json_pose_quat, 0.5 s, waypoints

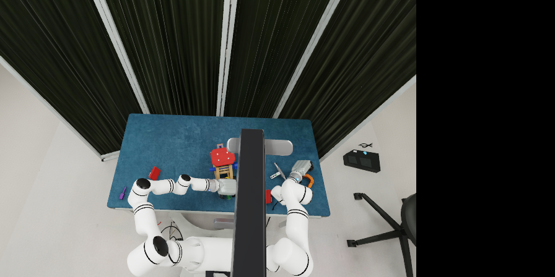R 452 -493 30, -15 -48 -87, 95 -30 1, 40, tips -9 71 133, -8 133 140, -15 90 84, -33 89 79, -52 94 76. L 291 -53 54, -24 -5 -97, 21 -98 0, 40, tips -7 62 136, -5 124 144, 5 84 86, 23 85 82, 42 91 79. Camera -11 51 1268, 48 1 -88, 4 -100 1
{"right": {"position": [0.452, -0.493, 0.030], "rotation": [0.156, 0.780, 0.570, -0.207], "gripper": 0.040, "thumb": [-0.009, 0.071, 0.133], "index": [-0.008, 0.133, 0.140], "middle": [-0.015, 0.090, 0.084], "ring": [-0.033, 0.089, 0.079], "little": [-0.052, 0.094, 0.076]}, "left": {"position": [0.291, -0.053, 0.054], "rotation": [0.013, 0.987, 0.104, -0.122], "gripper": 0.040, "thumb": [-0.007, 0.062, 0.136], "index": [-0.005, 0.124, 0.144], "middle": [0.005, 0.084, 0.086], "ring": [0.023, 0.085, 0.082], "little": [0.042, 0.091, 0.079]}}

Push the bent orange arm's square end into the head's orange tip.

{"right": {"position": [0.448, -0.504, 0.013], "rotation": [0.157, 0.780, 0.570, -0.208]}, "left": {"position": [0.291, -0.054, 0.053], "gripper": 0.048, "thumb": [-0.007, 0.063, 0.136], "middle": [0.006, 0.084, 0.087]}}
